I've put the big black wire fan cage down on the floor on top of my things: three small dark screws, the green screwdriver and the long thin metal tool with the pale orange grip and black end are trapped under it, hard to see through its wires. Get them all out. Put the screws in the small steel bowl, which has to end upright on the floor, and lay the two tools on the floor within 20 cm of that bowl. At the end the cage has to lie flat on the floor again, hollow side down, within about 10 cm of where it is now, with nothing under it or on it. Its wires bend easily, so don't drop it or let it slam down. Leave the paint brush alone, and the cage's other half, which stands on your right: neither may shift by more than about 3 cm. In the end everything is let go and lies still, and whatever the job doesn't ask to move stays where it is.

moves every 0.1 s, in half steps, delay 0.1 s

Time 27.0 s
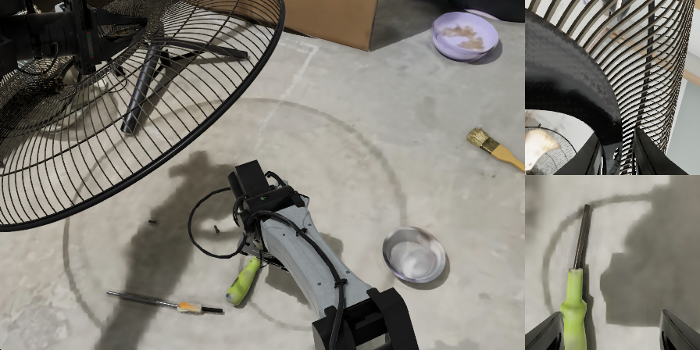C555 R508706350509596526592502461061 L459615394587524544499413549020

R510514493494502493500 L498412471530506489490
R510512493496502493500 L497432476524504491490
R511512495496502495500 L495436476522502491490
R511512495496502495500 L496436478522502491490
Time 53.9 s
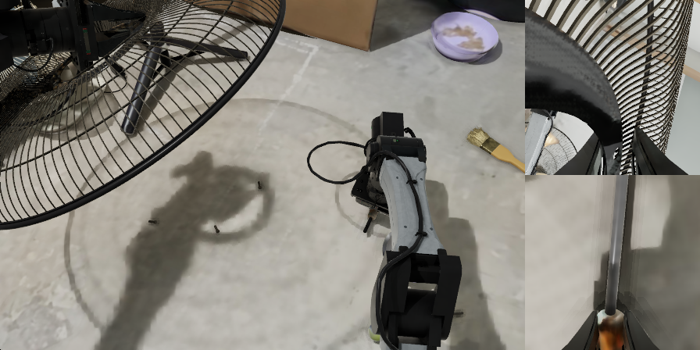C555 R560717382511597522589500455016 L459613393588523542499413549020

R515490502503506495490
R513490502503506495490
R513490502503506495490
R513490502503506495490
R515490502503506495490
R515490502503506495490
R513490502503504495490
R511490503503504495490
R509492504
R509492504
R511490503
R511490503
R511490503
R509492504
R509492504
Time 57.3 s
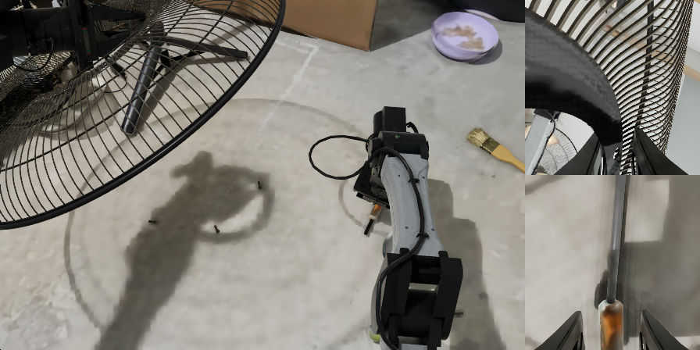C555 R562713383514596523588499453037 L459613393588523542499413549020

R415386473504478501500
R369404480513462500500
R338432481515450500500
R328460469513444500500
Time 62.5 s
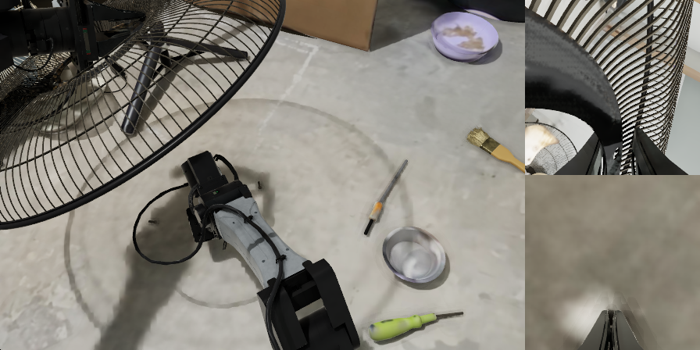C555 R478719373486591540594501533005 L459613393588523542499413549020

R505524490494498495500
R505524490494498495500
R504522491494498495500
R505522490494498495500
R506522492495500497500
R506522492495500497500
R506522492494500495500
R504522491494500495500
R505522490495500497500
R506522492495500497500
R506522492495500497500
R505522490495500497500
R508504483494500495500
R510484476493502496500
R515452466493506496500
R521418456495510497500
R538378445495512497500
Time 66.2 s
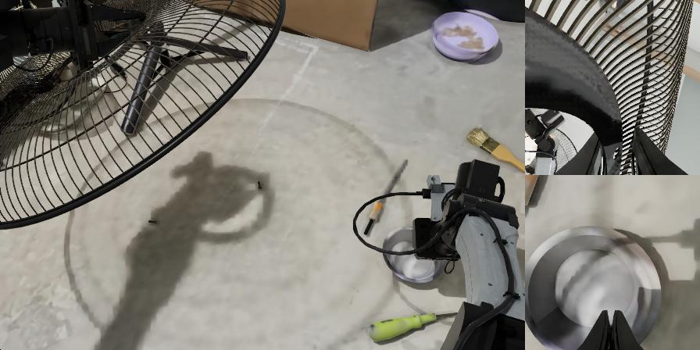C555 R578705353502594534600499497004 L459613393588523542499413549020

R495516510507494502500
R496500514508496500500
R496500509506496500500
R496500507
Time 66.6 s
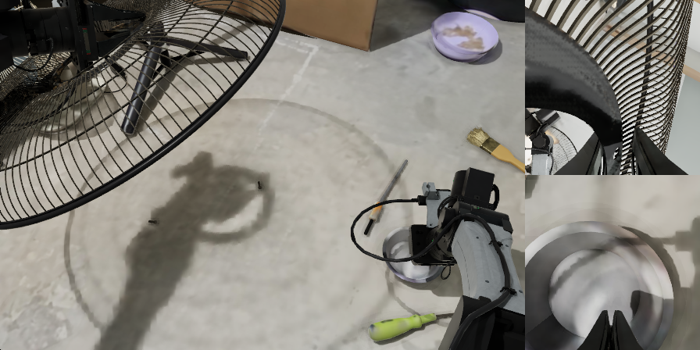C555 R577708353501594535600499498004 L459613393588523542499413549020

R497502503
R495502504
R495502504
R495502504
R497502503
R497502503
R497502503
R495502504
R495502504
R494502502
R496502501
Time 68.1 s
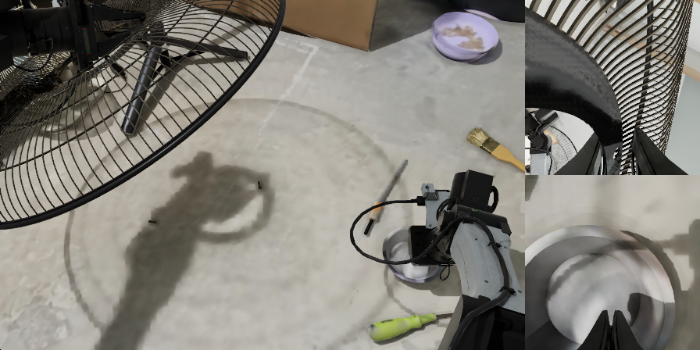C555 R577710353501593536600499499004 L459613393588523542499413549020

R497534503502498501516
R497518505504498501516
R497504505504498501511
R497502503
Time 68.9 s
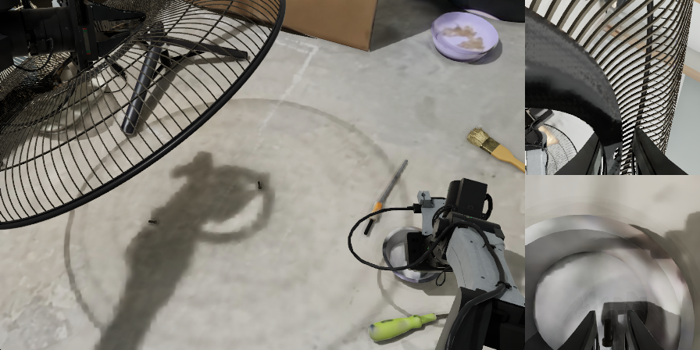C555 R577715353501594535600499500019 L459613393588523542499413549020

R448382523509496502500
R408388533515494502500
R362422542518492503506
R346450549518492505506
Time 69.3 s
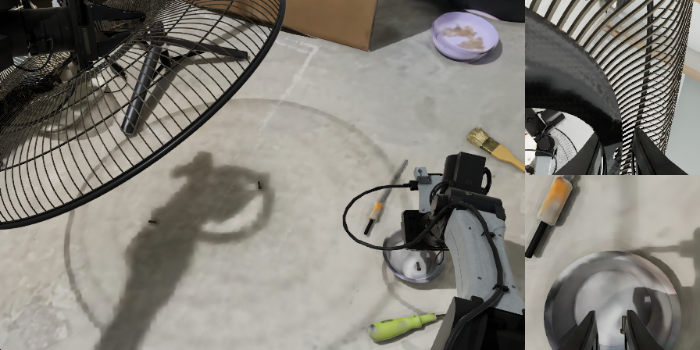C555 R570702359499592539600499503020 L459613393588523542499413549020

R352462558522496504507
R363462567526500503500
R368464576530500504506
R366468585532500503500
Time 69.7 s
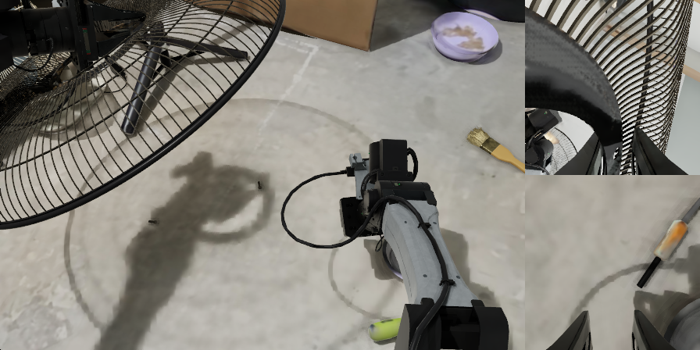C555 R543698365494590544599501513028 L459613393588523542499413549020

R364478585530500504506
R363482586528500504500
R369486586528500504505
R377490586528500504500
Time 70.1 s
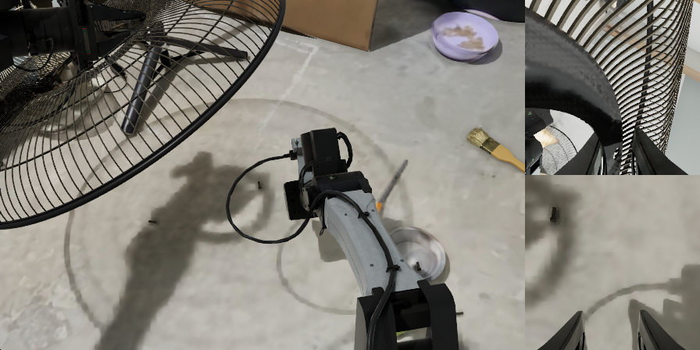C555 R519698376489584553598501519035 L459613393588523542499413549020

R413512580522504504500
R443532575516508504500
R474538560511510503500
R492534550511510501500
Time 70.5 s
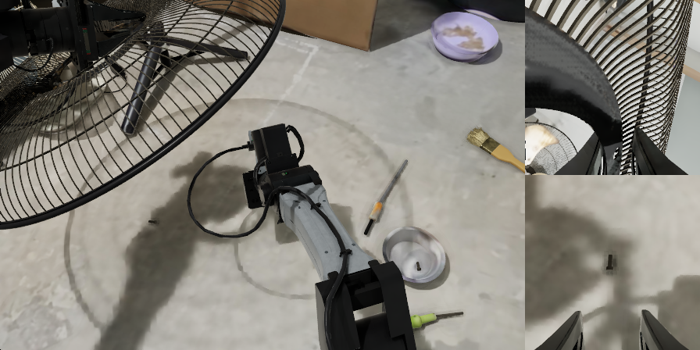C555 R503703386486580558597500522036 L459613393588523542499413549020

R499510534511508501500
R500486529513506502500
R499474525514506504500
R498474523511504503500
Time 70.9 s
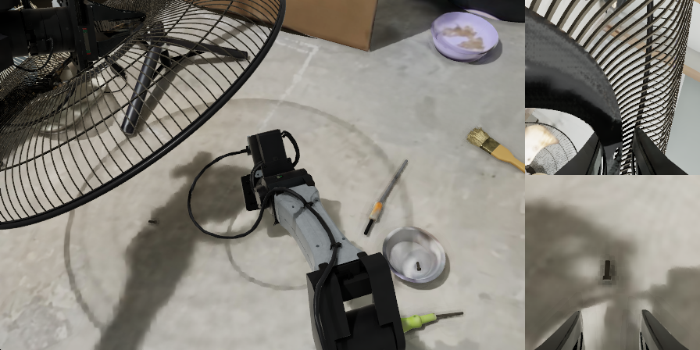C555 R503709389488581558598499521036 L459613393588523542499413549020

R500476521511504503500
R499478519509504504500
R498482515509504502500
R500484515507504502500
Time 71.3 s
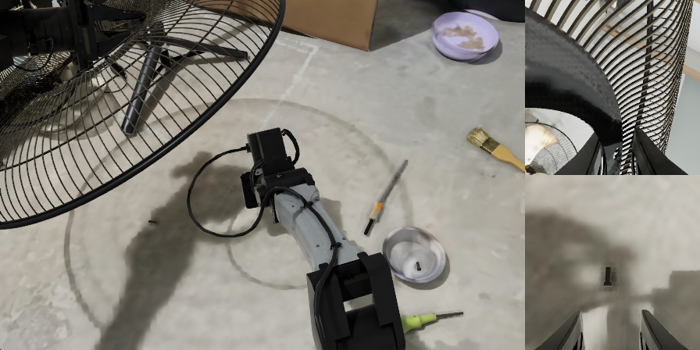C555 R502708390488580559598500521036 L459613393588523542499413549020

R500482515507504502500
R501482516509504502500
R500484515507504502500
R500486513507504502500
R500486513507504502500
R500486513507504502500
R501486512507504502500
R502486514507504502500
R501486512507504502500
R500488513507504502500
R501488512507504502500
R501488512507504502500
R501488510506504500500
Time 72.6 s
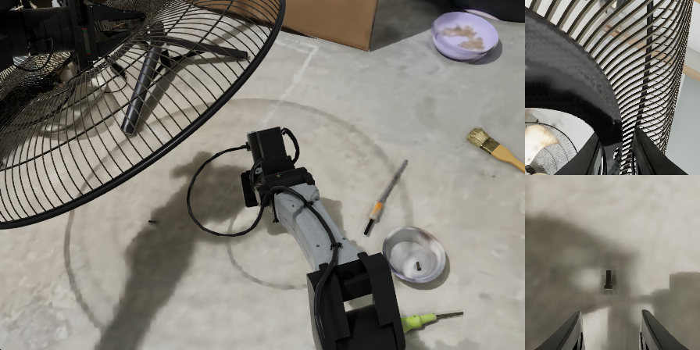C555 R502708390487579560598500521036 L459613393588523542499413549020

R501490510504504501500
R501490510504504501500
R501488510504504501500
R500492508
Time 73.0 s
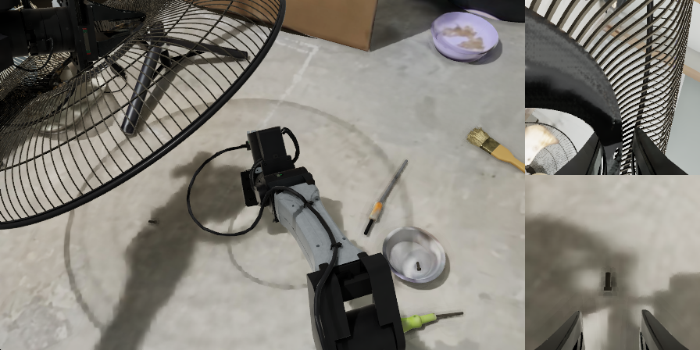C555 R502707391488579560598500520036 L459613393588523542499413549020

R502494508
R502494508
R502494508
R502494508
R502494508
R502496506
R502496506
R501498504
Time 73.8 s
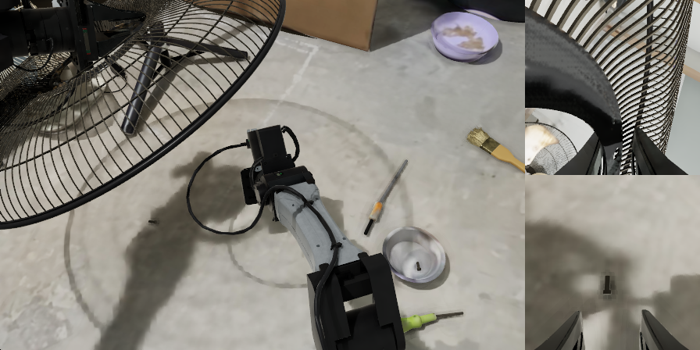C555 R503707391488578561598500519037 L459613393588523542499413549020

R501498504
R501498504
R501498504
R501498504
R501498504
R501498504
R501498504
R501498504
R499498504
R495514512
R492530521
R489544528
R488550529
R490542524
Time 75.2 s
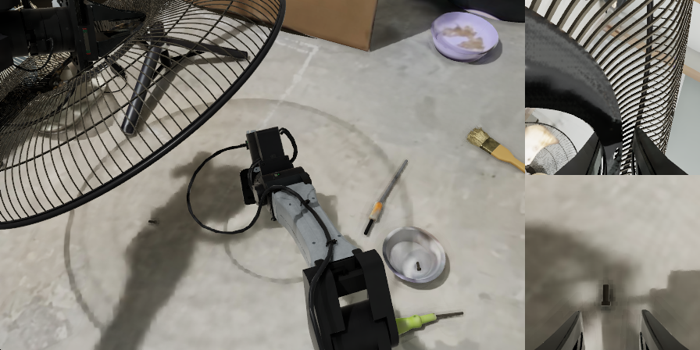C555 R502712394489579561598499519037 L459613393588523542499413549020

R492530521
R495522518505500503500
R495518518507500502500
R494520516507500502500
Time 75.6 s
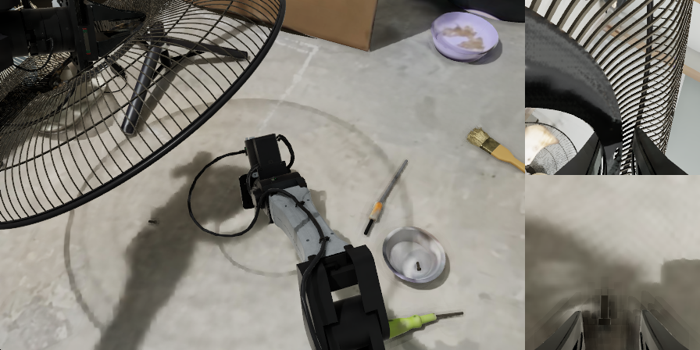C555 R501719396489579560598499518037 L459613393588523542499413549020

R493528512
R496538509
R499550504
R501548498
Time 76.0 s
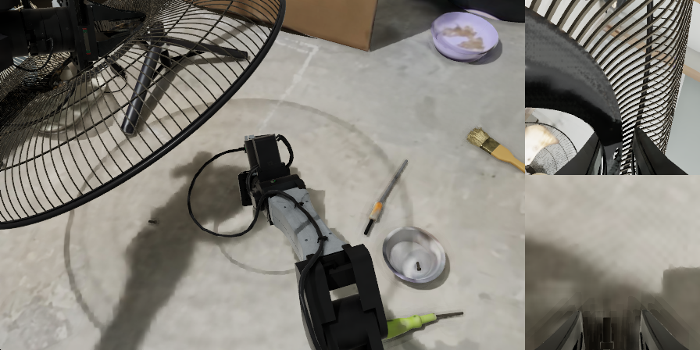C555 R500719399488575565598500518037 L459613393588523542499413549020

R504548491491500498500
R504550484489500497469
R503550482487498498469
R503550480487498498483
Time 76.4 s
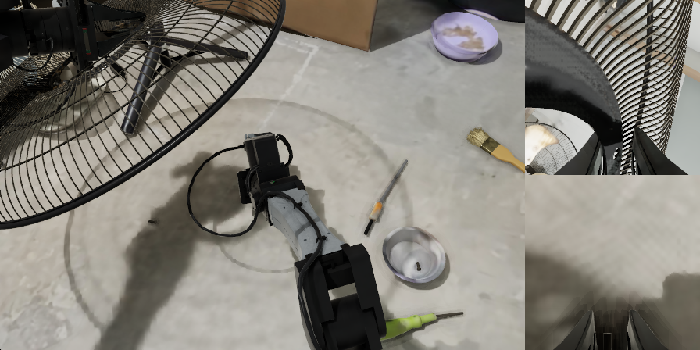C555 R500719401488573567598500518013 L459613393588523542499413549020

R504550478486500496500
R502536479486498496500
R504522478486498496500
R506522479486500496500
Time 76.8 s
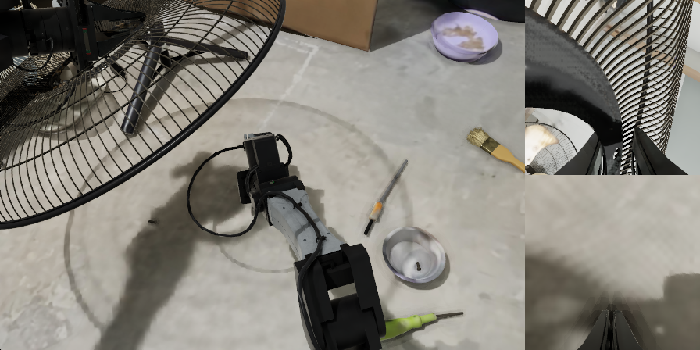C555 R500719401487573567598500518004 L459613393588523542499413549020

R505522480486500496500
R505522482489500497500
R506522484489500497500
R504522484491500496500
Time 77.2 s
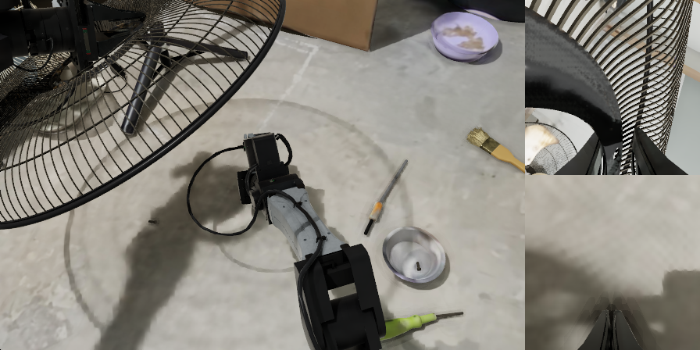C555 R500719400488575565598500518004 L459613393588523542499413549020

R504522484491500496500
R504522486491500498500
R504522486491500498500
R504522486491500498500
R502522485491498496500
R504522484491498496500
R502522485491498496500
R504522486491500498500
R505502476489498497500
R506484465486496496500
R509450445484494494500
R514416427481492493500
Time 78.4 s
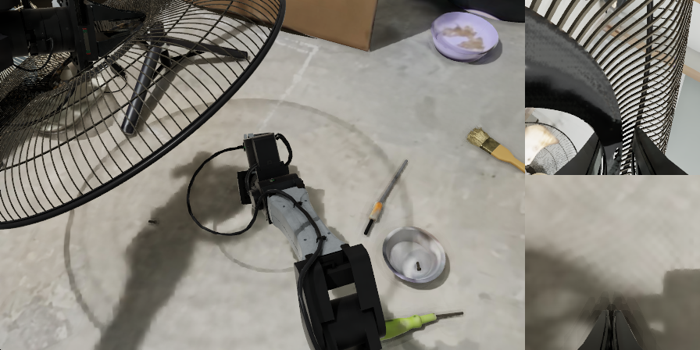C555 R500719400488576564598500518004 L459613393588523542499413549020

R530378410480488495500
R541346405484486496500
R577368400486484496500
R616410397484484494500
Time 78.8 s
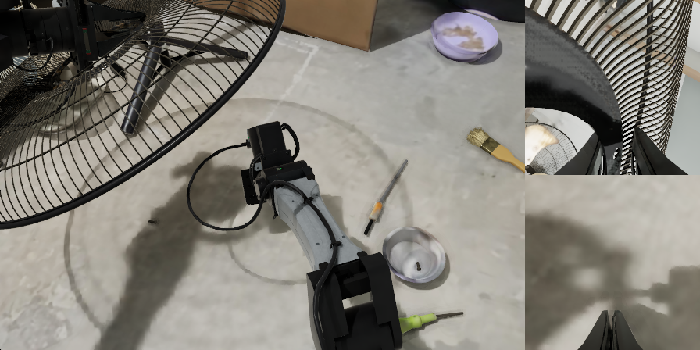C555 R504704389488581557598499521004 L459613393588523542499413549020

R646466399477484494500
R656498407476482495500
R646508409478478496500
R636500408480474497500
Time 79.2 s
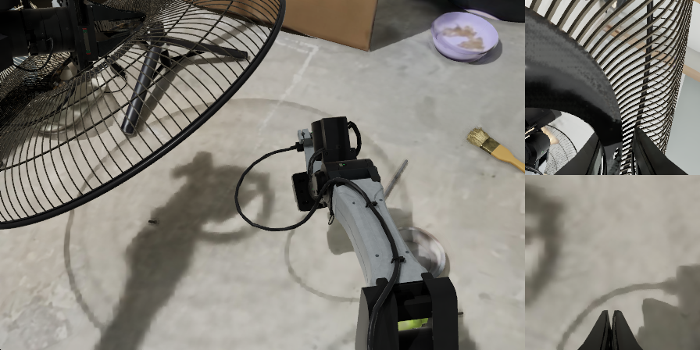C555 R530698378490586549597498522004 L459613393588523542499413549020

R628488411485472498500
R625480414487472498500
R620486413487472498500
R614496413485472498500
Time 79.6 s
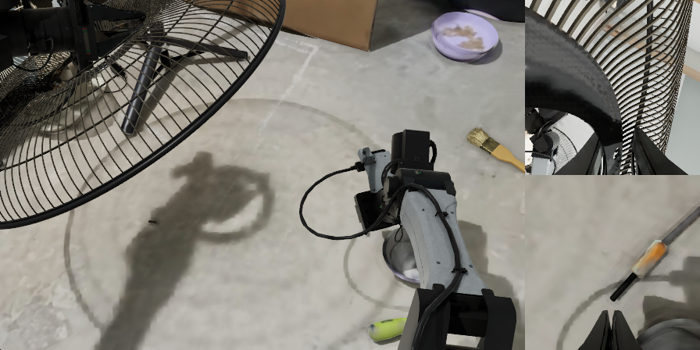C555 R556699367490591541596498527004 L459613393588523542499413549020

R581522422486474502500
R552542435490476503500
R514554454493480506500
R486552473497482505500
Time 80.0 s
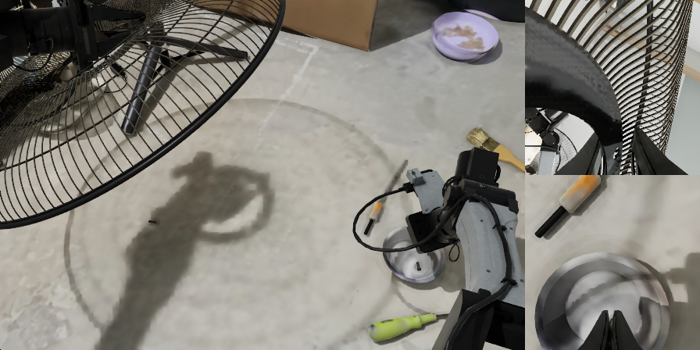C555 R574703358490593535595498531004 L459613393588523542499413549020

R481528491502486506500
R482516497502488506500
R482508497502490506500
R483508492500492506500
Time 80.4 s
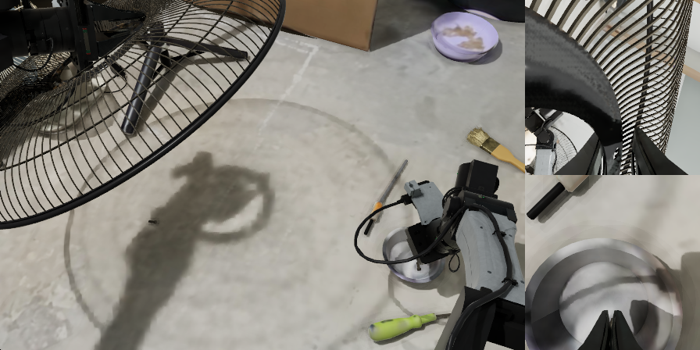C555 R574707357489593535594498535004 L459613393588523542499413549020

R483508490498492507500
R482510487498494507500
R482510487496494507500
R482510487496494507500
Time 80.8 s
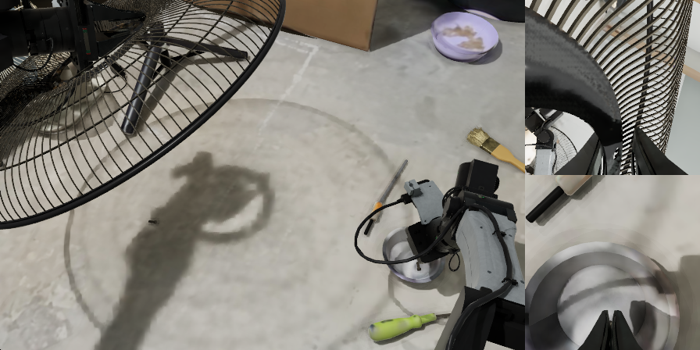C555 R574707357489593536593497535004 L459613393588523542499413549020

R482510487496494507500
R482510487496494507500
R482510487496494507500
R482510487496494507500
R482510487496494507500
R483510486496494507500
R486508487497496505500
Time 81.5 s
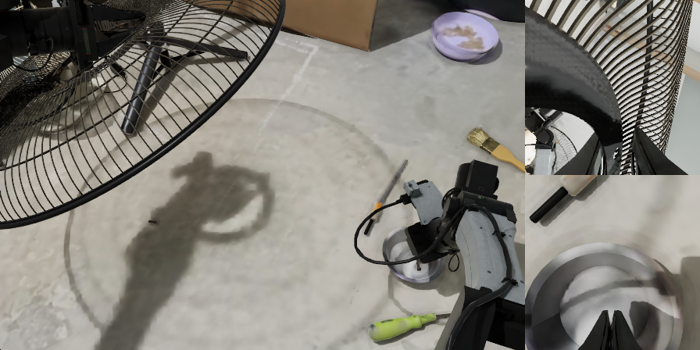C555 R574708357488593535593498536004 L459613393588523542499413549020

R489504491
R493502492
R495496497
R495496497
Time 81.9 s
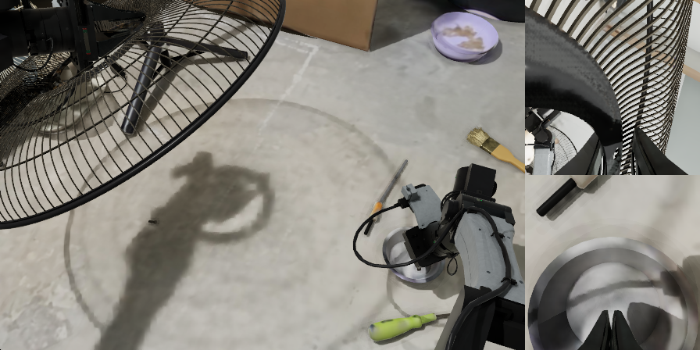C555 R573709356486593534593500537004 L459613393588523542499413549020

R495496497
R495494497
R495494497
R496494499
R496494499
R496494499
R496494499
R496494499
R491512496
R486528494
R484540494
R485538500
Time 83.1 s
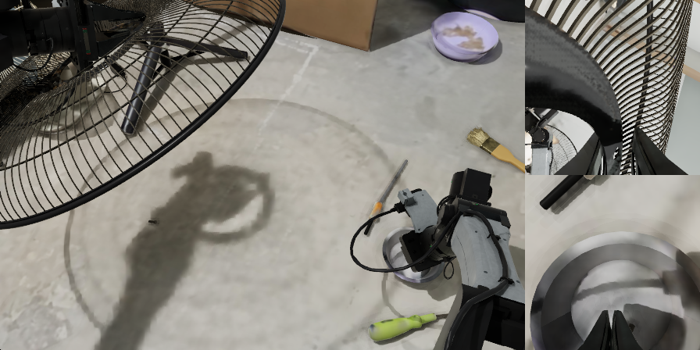C555 R571713354485593532592502538004 L459613393588523542499413549020

R495518510506500498516
R501506512506502498516
R505500511504502499511
R504502507
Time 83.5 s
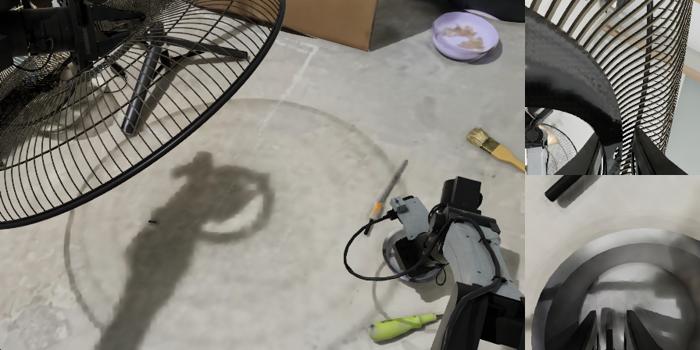C555 R569716354485593533592501539019 L459613393588523542499413549020

R504480505
R504458505
R498420507
R492386509
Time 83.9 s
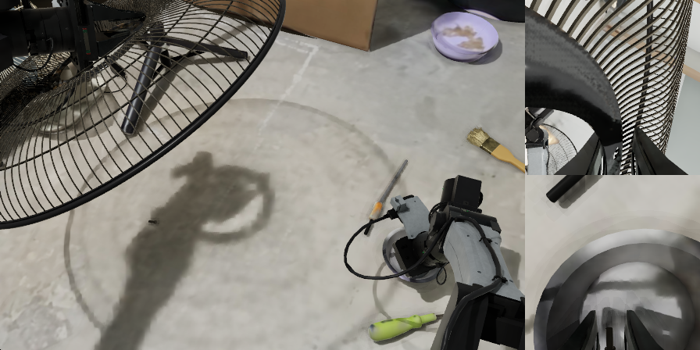C555 R569714354484593532592502539019 L459613393588523542499413549020

R445384512507494504500
R398394509513486509500
R355424509515478514505
R336450515516474518505
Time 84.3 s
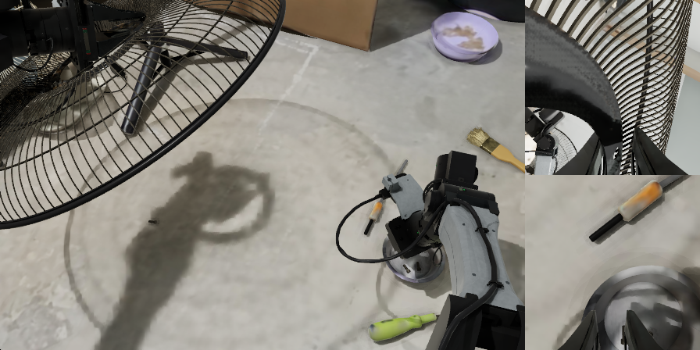C555 R560701358481592535589501545020 L459613393588523542499413549020

R336472517516474520506
R340478522519474522500
R344472531525476522500
R342466538528476523500
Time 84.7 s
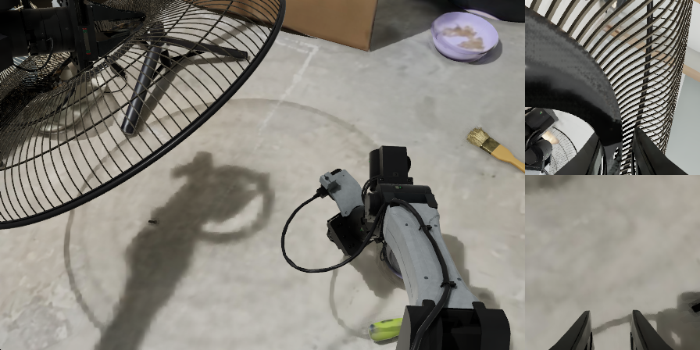C555 R532699359466588534579506561026 L459613393588523542499413549020

R341468540528474523505
R339474541526474524505
R340480543524474524506
R337482548524474524500
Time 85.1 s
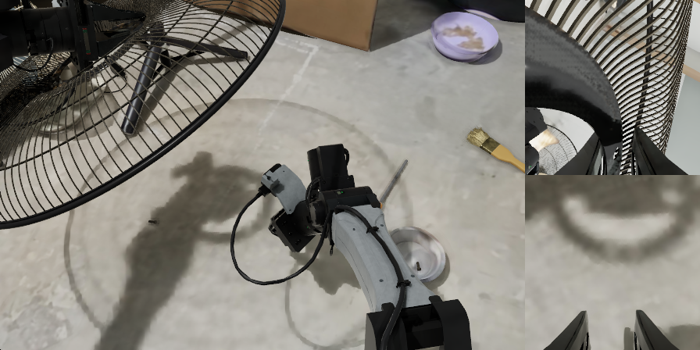C555 R505697362452580536566506575030 L459613393588523542499413549020

R335474550526474526500
R334470553526474526500
R340476551526474526505
R346488549524474524505
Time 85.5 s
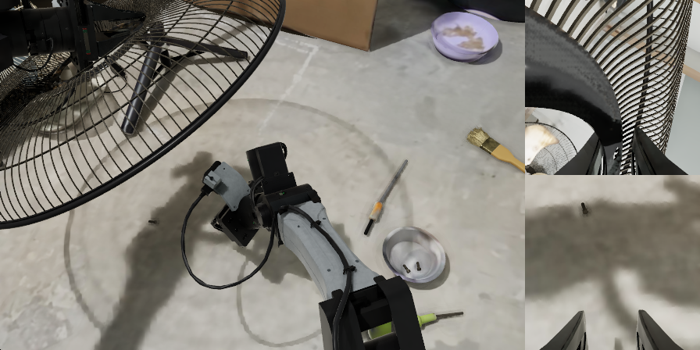C555 R478698366438572533551505586034 L459613393588523542499413549020

R378514546518484518500
R405532544512494513500
R438536539507502508500
R459528537506506507500
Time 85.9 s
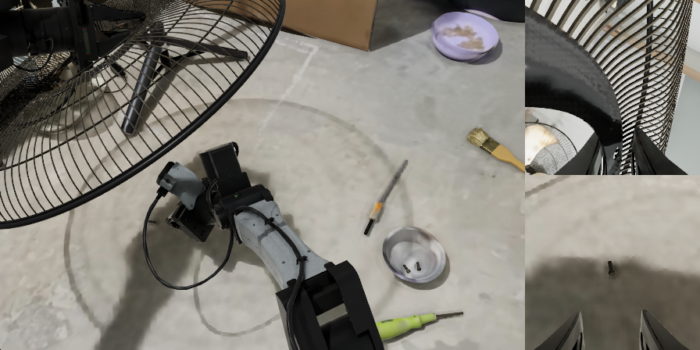C555 R458704370430565529541503591037 L459613393588523542499413549020

R477506534508506506500
R488488531510508505500
R494480529510508505500
R495480526510506505500
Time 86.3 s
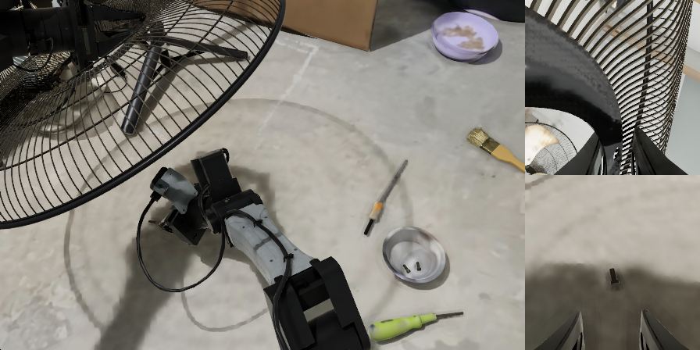C555 R455708371429565528541504591037 L459613393588523542499413549020

R497482524507506504500
R497484524507506504500
R496484522507506504500
R496484522507506504500
R498484521507506504500
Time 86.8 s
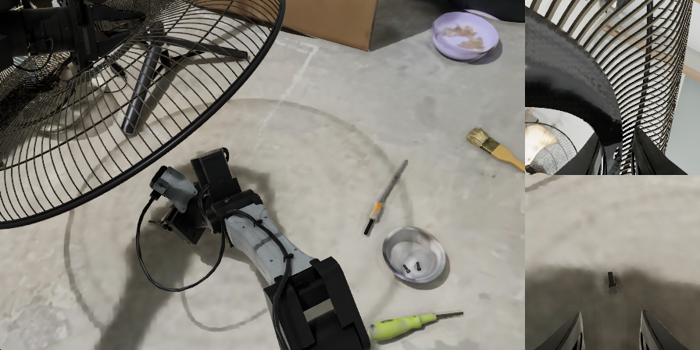C555 R455708372429564529541504591037 L459613393588523542499413549020

R498484521507506502500
R498486521507506502500
R498486521507506502500
R498486521507506502500
R498486521507506502500
R498486521507506502500
R497488520505506503500
R500494513
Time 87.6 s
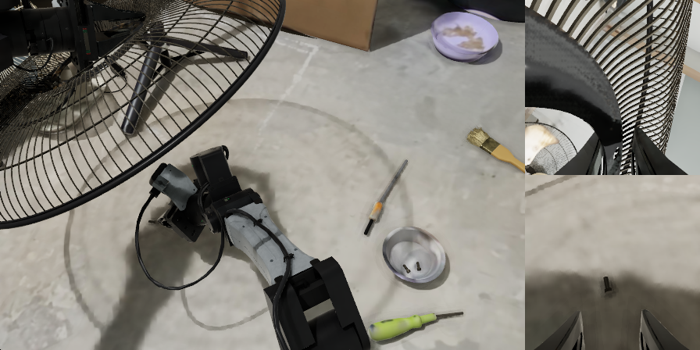C555 R454706373429563531542502591037 L459613393588523542499413549020

R500500506
R501504504
R501506504
R501504502
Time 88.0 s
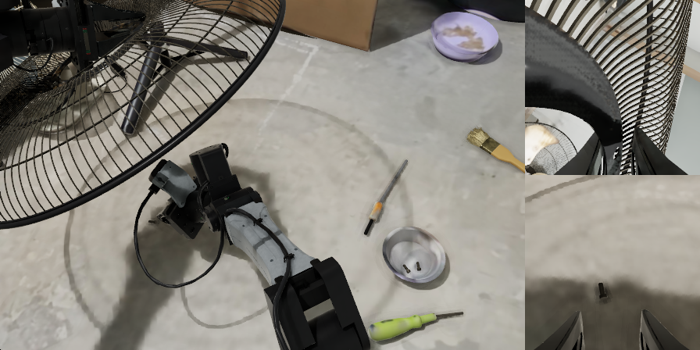C555 R454705374429562533543502590037 L459613393588523542499413549020

R501504502
R501504502
R501504502
R501504502
R501504502
R501504502
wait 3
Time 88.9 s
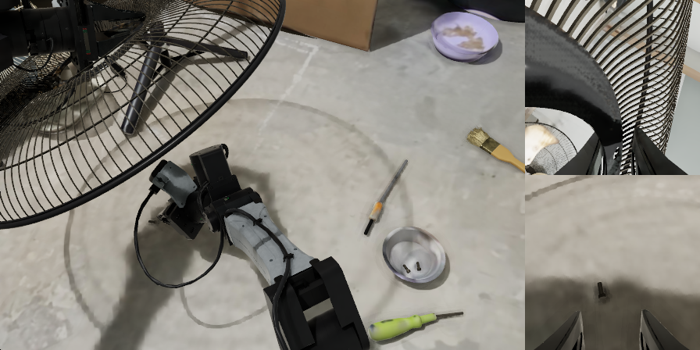C555 R454706374429563533543502590037 L459613393588523542499413549020

hold
R488514501
R476528503
R463544502
R454550499
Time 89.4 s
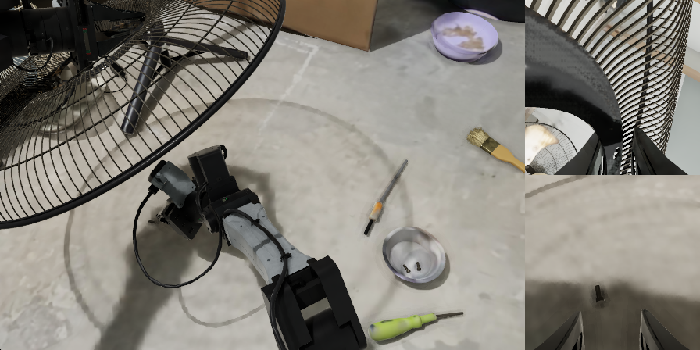C555 R453708375429562533544502590037 L459613393588523542499413549020

R462544499
R472534504
R484524509
R489522512
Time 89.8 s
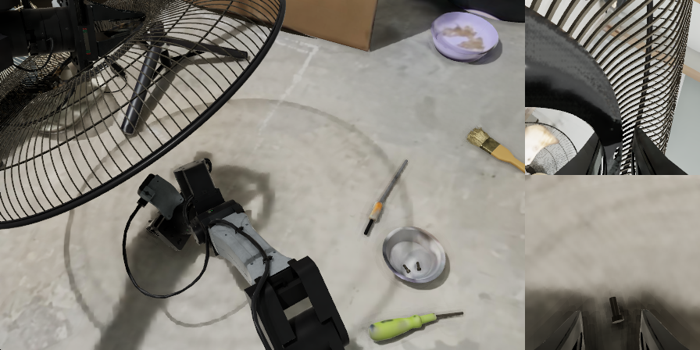C555 R447717374430564532543503590037 L459613393588523542499413549020

R490526509
R491530505
R490540501
R493552496
